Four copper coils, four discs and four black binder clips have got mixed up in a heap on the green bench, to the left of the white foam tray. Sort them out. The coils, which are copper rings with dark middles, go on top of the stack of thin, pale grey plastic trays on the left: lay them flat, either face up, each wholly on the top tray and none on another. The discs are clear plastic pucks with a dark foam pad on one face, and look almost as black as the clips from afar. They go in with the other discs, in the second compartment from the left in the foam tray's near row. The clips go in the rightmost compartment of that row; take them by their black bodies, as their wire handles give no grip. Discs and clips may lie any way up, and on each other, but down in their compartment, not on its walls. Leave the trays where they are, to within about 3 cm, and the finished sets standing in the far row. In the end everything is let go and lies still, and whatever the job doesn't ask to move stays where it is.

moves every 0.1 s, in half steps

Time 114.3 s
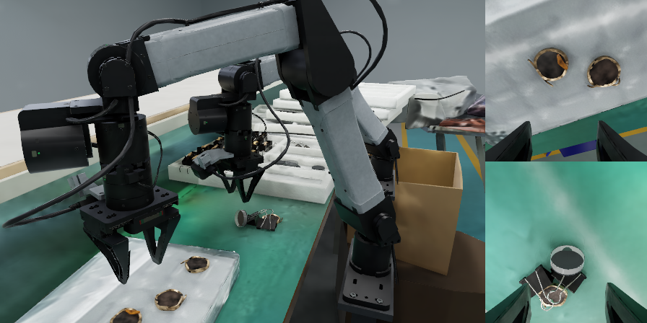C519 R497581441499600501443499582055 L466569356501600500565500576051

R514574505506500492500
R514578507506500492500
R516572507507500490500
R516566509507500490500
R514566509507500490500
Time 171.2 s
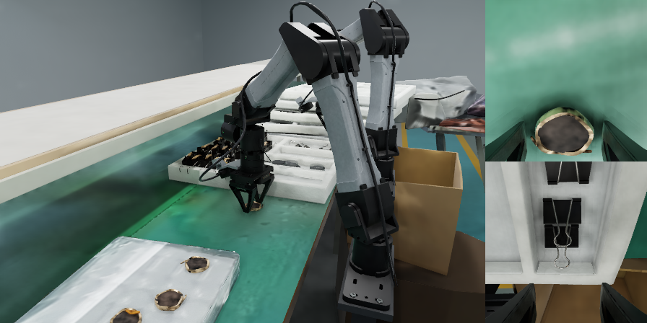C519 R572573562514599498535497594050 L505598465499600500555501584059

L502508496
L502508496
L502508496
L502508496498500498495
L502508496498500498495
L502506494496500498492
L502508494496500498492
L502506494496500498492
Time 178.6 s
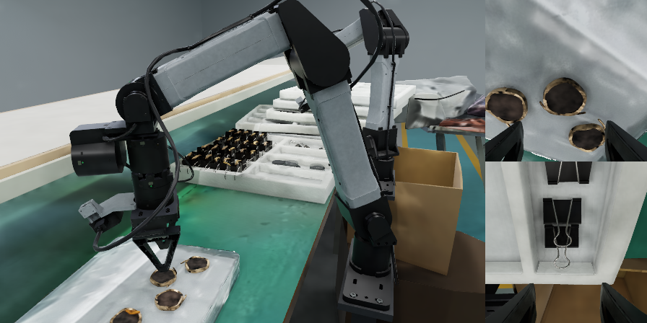C519 R572573562514599498535497594050 L469577381504600500482501598069

L486414501500506508512
L488460501500506508500
hold
L504508504
L504508504
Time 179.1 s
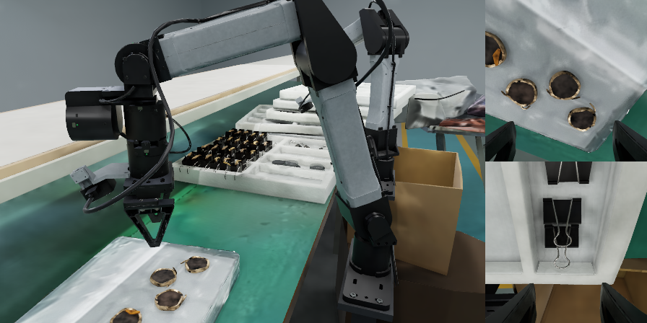C519 R572573562514599498535497594050 L467568380499600499482501598075

L504508504502504496500
L504508504
L502508502
L500508502
L502508502
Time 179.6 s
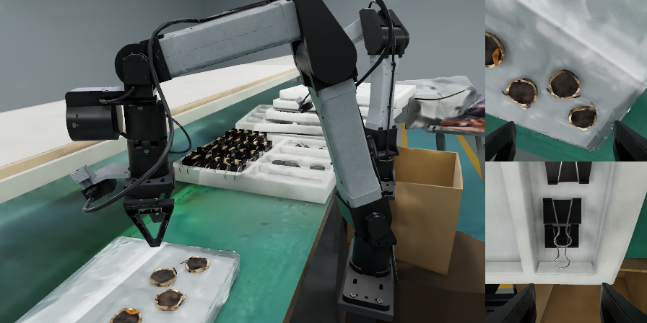C519 R572573562514599498535497594050 L467568380500600499483501599075

L500508502
L500508502
L500508502
L502508500
L500506500
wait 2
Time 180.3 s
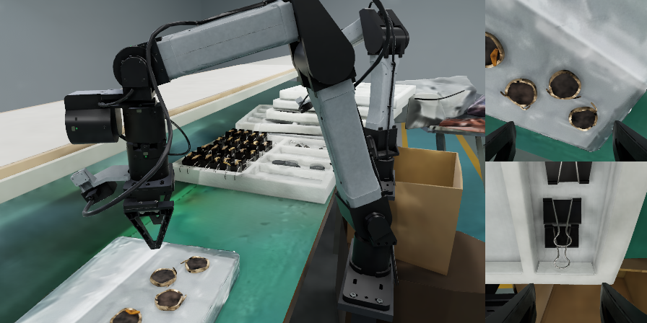C519 R572573562514599498535497594050 L467569380501600499484501599075

hold
hold
hold
hold
hold
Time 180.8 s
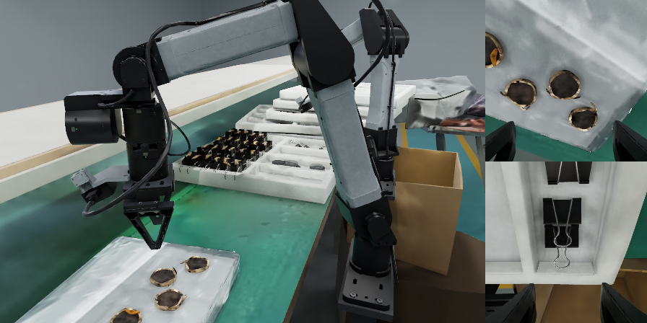C519 R572573562514599498535497594050 L467569380501600499484501599075

hold
hold
hold
hold
hold
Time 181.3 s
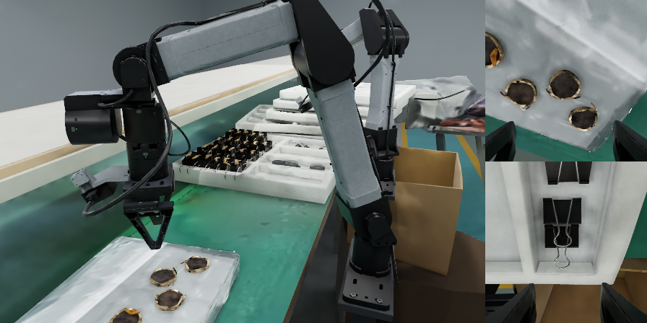C519 R572573562514599498535497594050 L467569380501600499484501599075

hold
hold
hold
hold
hold
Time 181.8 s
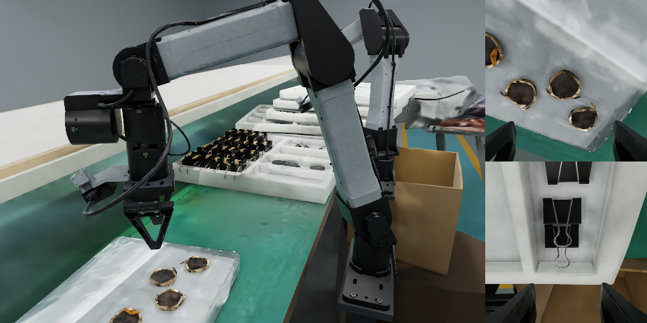C519 R572573562514599498535497594050 L467569380501600499484501599075

done
